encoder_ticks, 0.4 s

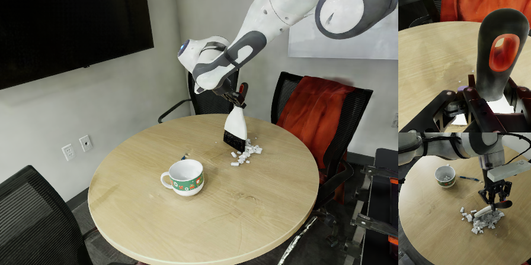R joints -4 60 -7 -59 -31 101 -63, 681 -243 197, -32 -56 -77, -90 44 5, 38. Camera 267 577 581, 55 -69 -48, -81 -57 -11
2005,2734,1972,1372,1691,3197,1334,38

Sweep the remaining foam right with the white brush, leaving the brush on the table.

1981,2741,1964,1388,1693,3201,1333,0
